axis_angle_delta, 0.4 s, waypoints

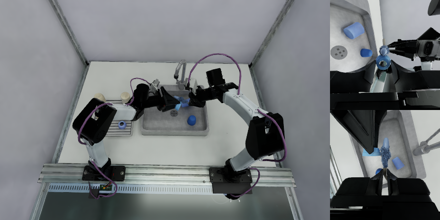R 331 -113 149, 22 72 -66, 96 -27 2, 11. L 320 -38 156, 34 -92 -21, -7 -25 97, 47. Camera -169 15 931, 50 0 -86, 1 -100 1

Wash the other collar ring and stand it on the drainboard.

right position: -0.1 1.3 -0.1; rotation: -0.12 0.31 0.94 1.7; gripper: 0.0
left position: 0.0 0.0 0.0; gripper: 0.2
